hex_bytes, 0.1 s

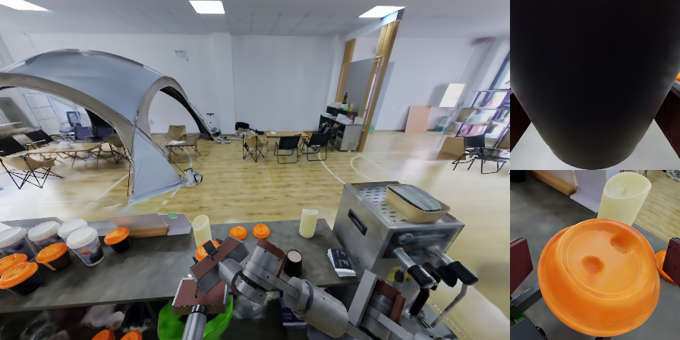R -163 514 411, -52 48 70, 73 -17 66, 84. L -166 594 426, -3 7 100, 100 0 3, 65. Base. Camera 678, 0 44 90, 100 0 0

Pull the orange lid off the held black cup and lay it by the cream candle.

80D7FC84580080080007D8008008008008008003EE800800800
